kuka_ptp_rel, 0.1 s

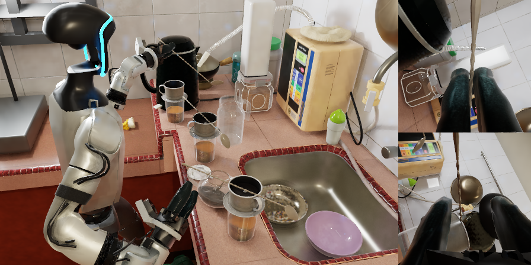R joints 37 -29 -20 2 -80 -52 -73, 150 -230 230, 79 37 49, -43 -25 87, 35. L joints -28 20 28 -27 -88 15 47, 361 289 373, 95 30 9, 3 -37 93, 3. Camera -119 -733 738, 42 74 -53, 87 -50 0

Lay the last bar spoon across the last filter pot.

R: GRIP(36.4)
L: PTP_REL {A1 1.58, A2 -0.98, A3 1.31, A4 -0.27, A5 -0.82, A6 -0.74, A7 -0.77}
L: GRIP(0.0)
